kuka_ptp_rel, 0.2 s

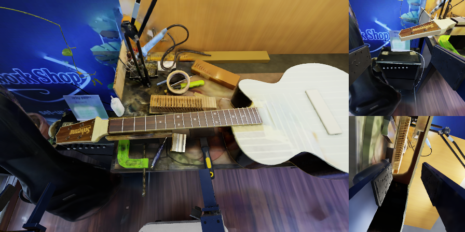R joints -87 95 15 -83 -86 71 -14, 410 -39 75, 100 7 -5, 3 27 96, 42. L joints -43 -90 108 -145 32 34 -20, 385 396 110, 92 1 -38, 1 -100 0, 86. Camera 365 56 535, 45 -3 -89, -3 -100 2

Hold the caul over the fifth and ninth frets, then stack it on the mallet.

R: PTP_REL {A1 -0.50, A2 2.33, A3 0.68, A4 0.36, A5 0.60, A6 -0.23, A7 21.05}
R: GRIP(44.6)
